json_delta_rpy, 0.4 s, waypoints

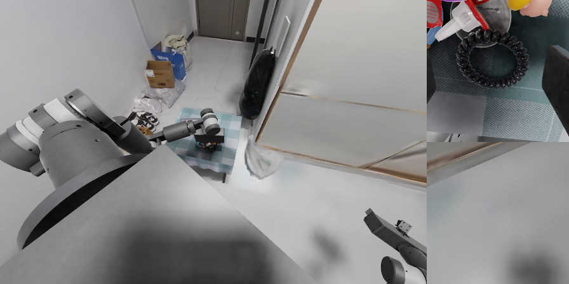R 626 -405 140, 76 -2 -65, -3 -100 1, 86. L 474 384 52, 12 6 -99, 62 -79 3, 58. Base. Head 42 56. Camera 129 52 792, 42 38 -83, 67 -74 0

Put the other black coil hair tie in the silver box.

{"right": {"position": {"x": -0.1, "y": 0.0, "z": -0.1}}, "left": {"position": {"x": -2.9, "y": -2.7, "z": -4.9}, "rotation": {"roll": -1.2, "pitch": 2.7, "yaw": -0.1}, "grip": 0.72}, "head": {"pan": -0.1, "tilt": 0.0}}
